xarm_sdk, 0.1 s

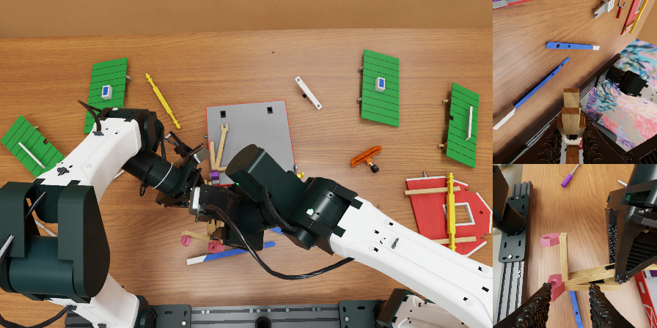R 170 86 193, -4 66 -75, 99 -8 -12, 31. L 225 109 133, -37 -72 -59, 4 -65 76, 16. Camera 67 33 789, 35 0 -94, -2 -100 0
right.set_servo_cartesian([170.1, 86.1, 193.4, -170.6, -40.7, 79.4])
right.set_gripper_position(264)
left.set_servo_cartesian([225.3, 109.4, 133.5, 127.8, 15.9, -15.7])
left.set_gripper_position(135)

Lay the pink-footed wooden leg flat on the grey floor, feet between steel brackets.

right.set_servo_cartesian([166.4, 88.3, 189.7, -170.5, -40.1, 80.9])
right.set_gripper_position(255)
left.set_servo_cartesian([226.1, 109.6, 135.0, 127.6, 15.5, -15.7])
left.set_gripper_position(0)
